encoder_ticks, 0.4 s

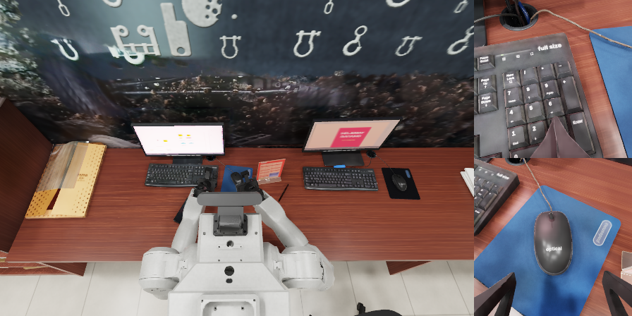R joints -4 -27 33 108 -37 -44 -19, 547 -64 89, 70 31 -65, 40 -92 0, 80. L joints -1 10 -13 -97 8 45 1, 601 135 34, 72 -18 -67, -25 -97 -1, 0. Camera -151 -18 1436, 54 -1 -84, -1 -100 0
2007,1739,2425,3279,1632,1549,1832,80,2031,2157,1902,945,2135,2564,2061,0

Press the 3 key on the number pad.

2007,1739,2425,3279,1632,1549,1832,81,2030,2157,1902,950,2135,2545,2061,0
